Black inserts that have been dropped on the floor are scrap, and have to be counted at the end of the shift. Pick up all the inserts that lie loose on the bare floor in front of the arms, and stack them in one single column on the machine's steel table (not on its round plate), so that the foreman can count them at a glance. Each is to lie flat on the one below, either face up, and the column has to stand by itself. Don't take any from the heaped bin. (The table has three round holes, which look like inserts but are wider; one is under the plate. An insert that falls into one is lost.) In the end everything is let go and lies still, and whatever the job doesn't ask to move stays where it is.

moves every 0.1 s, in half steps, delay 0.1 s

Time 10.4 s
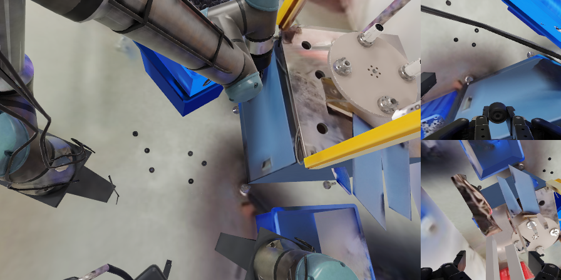C568 R690525245516588546408497538088 L574653354532594489532500595028

L662448639500476500490
L665460639500480500490
L659478634500486500490
L652492624500492500490
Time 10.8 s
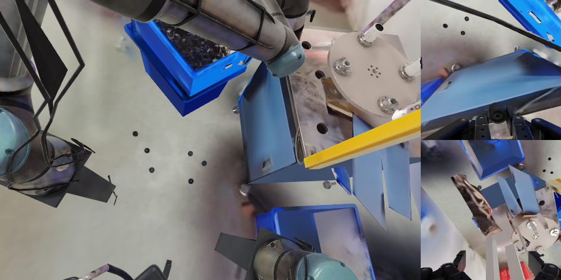C568 R690525245516588546408497538088 L594647370533594492523500597028

L633506606
L617516588
L594520563
L576524543
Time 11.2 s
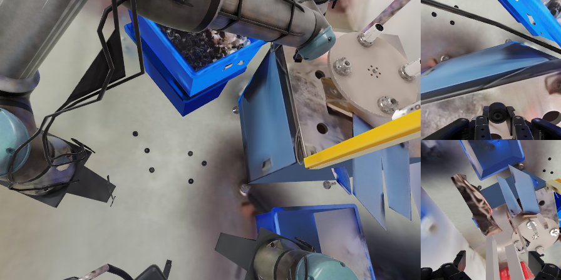C568 R690525245516588546408497538088 L608647381534594493521500598028

L555520527
L538516514
L523512508
L512508503
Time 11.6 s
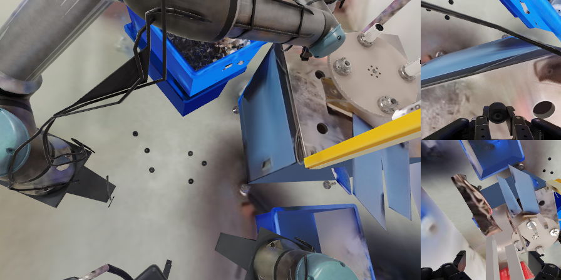C568 R690525245516588546408497538088 L616650385534594493521500598028

L506504501
hold
hold
hold
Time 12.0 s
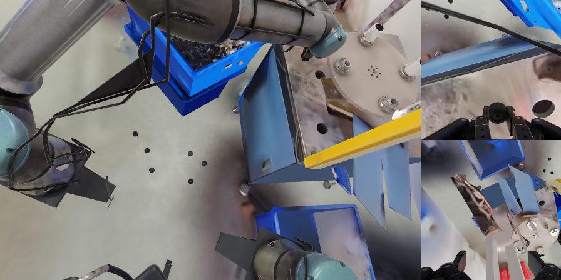C568 R690525245516588546408497538088 L617651385534594493521500598028

L500502500
L499504498
L498504497
L498506497
L495506496
L495506496
L495504496
L495502496
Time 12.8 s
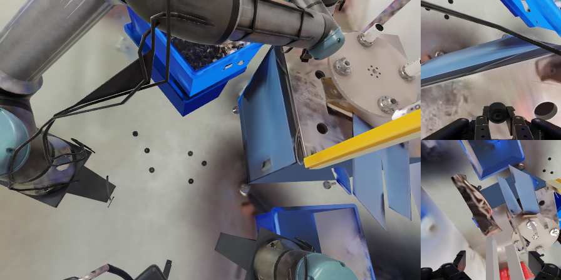C568 R690525245516588546408497538088 L616652385533594492521501598028

L496500495
L496500495
L496502495
L496502495
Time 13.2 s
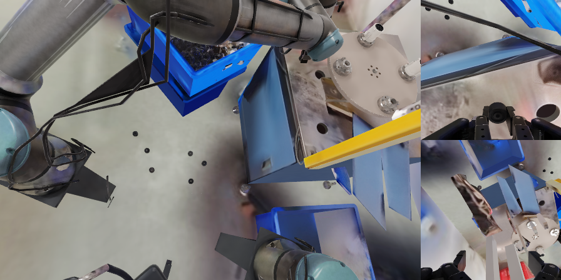C568 R690525245516588546408497538088 L616652384533594492521501598028

L495502496
L494500495
L494500495
L494500495
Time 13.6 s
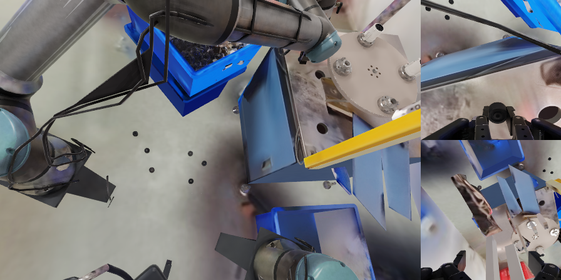C568 R690525245516588546408497538088 L615653384533594492521501598028

L495500494
L496500495
hold
L499500498
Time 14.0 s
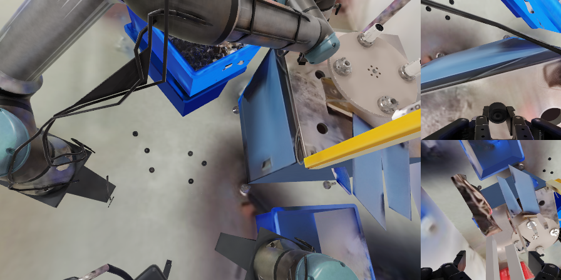C568 R690525245516588546408497538088 L615654383533594492521501598028

L500502500
hold
L500502500
L500504500
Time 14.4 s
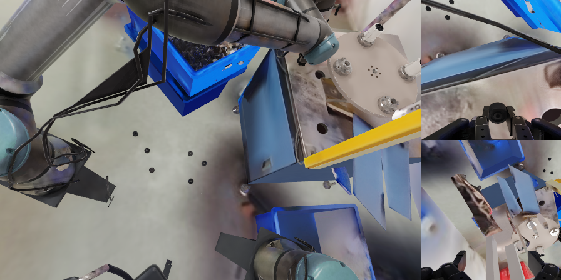C568 R690525245516588546408497538088 L615654383533594493521500598028

L500506500
L500508500
L498510501
L498512501
L497512500
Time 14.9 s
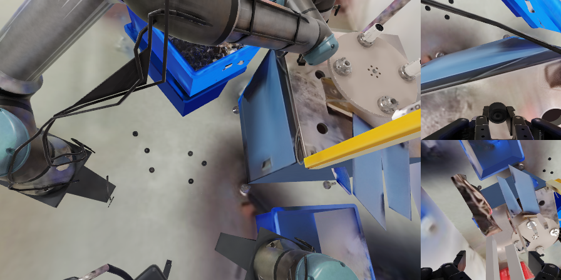C568 R690525245516588546408497538088 L615655383534594493521500598028

L498510501
L498510501
L500508500
L500510500
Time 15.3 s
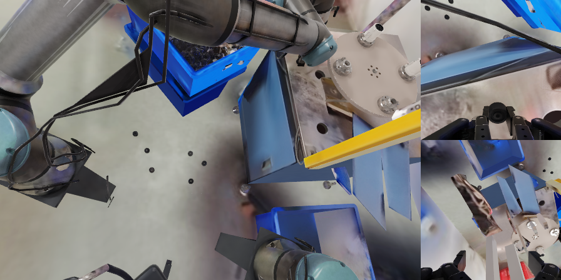C568 R690525245516588546408497538088 L615655383534594493521500598028

L498510501
L498510501
L500500500
hold
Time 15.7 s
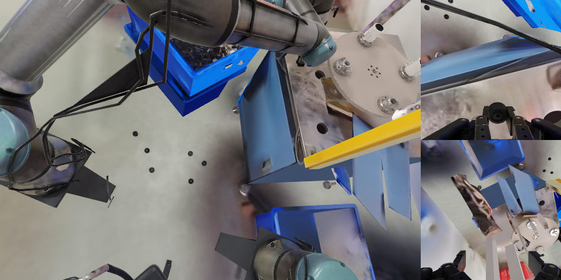C568 R690525245516588546408497538087 L615656383534594493521500598028

L500498500
L500496500
hold
L500496500500500500520
L500498500500500500520
L500498500500500500520
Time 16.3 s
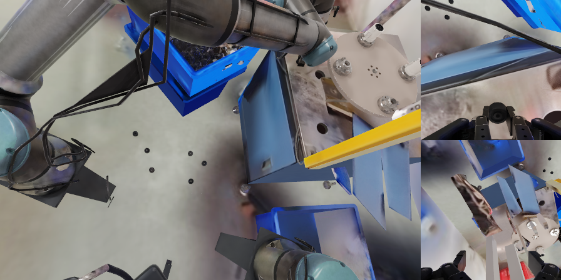C568 R690525245516588546408497538087 L615656383533594493521500598028

L500498500500500500520
L500498500500500500517
hold
hold
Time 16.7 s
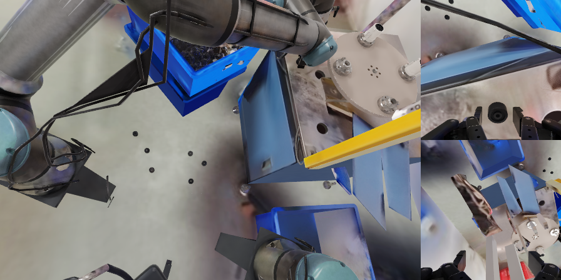C568 R690525245516588546408497538087 L615656383533594493521500598048

hold
L496492501
L490486503
L475472506
L459462508
L429464498
